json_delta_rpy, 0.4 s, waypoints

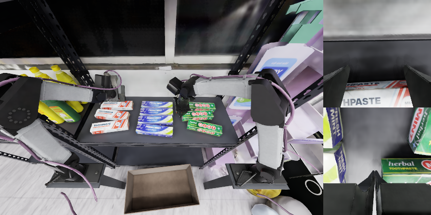R 307 -92 26, 29 2 -96, 6 -100 -1, 0. L 436 316 44, 77 -3 -64, -3 -100 1, 86. Camera -80 11 568, 63 2 -77, 1 -100 -2

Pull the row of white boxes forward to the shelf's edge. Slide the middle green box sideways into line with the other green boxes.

{"right": {"position": {"x": 4.4, "y": -39.2, "z": -0.5}, "rotation": {"roll": -11.6, "pitch": -2.6, "yaw": 0.5}}, "left": {"position": {"x": -74.5, "y": -3.0, "z": -29.7}, "rotation": {"roll": 0.9, "pitch": 25.6, "yaw": -1.7}, "grip": 1.00}}
